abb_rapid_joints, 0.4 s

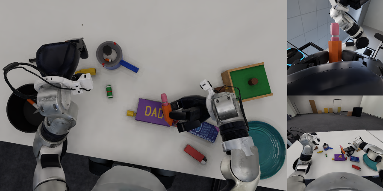R joints -59 -35 77 42 61 64 74, 261 -40 140, -37 77 53, 6 59 -81, 21, tips -19 67 118, -20 103 119, -53 46 56. L joints -25 30 -6 -21 80 38 -75, 331 195 183, 13 -20 -97, 99 10 11, 36, tips 9 62 124, 14 113 123, 51 52 62. Camera 234 20 751, 10 2 -99, 22 -98 0
T_ROB_R: MoveAbsJ [-59.3,-34.7,77.5,42.2,61.0,63.8,74.5], vmax, fine, tool0;
T_ROB_R: g_MoveTo 20.9;
T_ROB_R: Set_thumb [-19.2,66.5,118.3];
T_ROB_R: Set_index [-19.5,102.7,118.5];
T_ROB_R: Set_middle [-52.7,46.4,55.7];
T_ROB_L: MoveAbsJ [-24.8,30.1,-5.8,-20.9,79.8,38.5,-75.5], vmax, fine, tool0;
T_ROB_L: g_MoveTo 35.7;
T_ROB_L: Set_thumb [8.9,61.9,124.1];
T_ROB_L: Set_index [14.1,112.5,122.7];
T_ROB_L: Set_middle [50.7,51.9,61.7];

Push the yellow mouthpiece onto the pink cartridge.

T_ROB_R: MoveAbsJ [-60.9,-35.1,81.9,42.3,66.1,62.0,73.0], vmax, fine, tool0;
T_ROB_R: g_MoveTo 0.0;
T_ROB_R: Set_thumb [-19.2,66.6,118.2];
T_ROB_R: Set_index [-19.6,103.0,118.6];
T_ROB_L: MoveAbsJ [-15.6,24.8,-6.4,-11.9,81.4,40.5,-61.6], vmax, fine, tool0;
T_ROB_L: g_MoveTo 42.3;
T_ROB_L: Set_thumb [8.8,62.3,124.1];
T_ROB_L: Set_index [14.0,111.8,122.6];
